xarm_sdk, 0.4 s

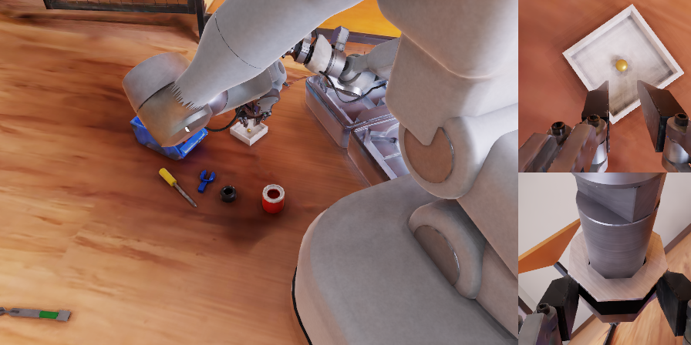R 525 130 307, 44 83 34, 73 -11 -67, 52. L 476 154 54, 45 -8 -89, -16 -99 0, 22. Camera -350 484 867, 60 -26 -75, -40 -92 0
right.set_servo_cartesian([524.7, 130.1, 307.0, -63.5, -41.2, -45.8])
right.set_gripper_position(436)
left.set_servo_cartesian([476.2, 154.0, 53.6, 179.7, -27.3, -9.1])
left.set_gripper_position(184)

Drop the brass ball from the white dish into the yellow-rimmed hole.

right.set_servo_cartesian([525.0, 129.8, 307.4, -63.5, -40.9, -45.5])
right.set_gripper_position(90)
left.set_servo_cartesian([476.6, 153.0, 53.1, 180.0, -27.3, -9.3])
left.set_gripper_position(188)
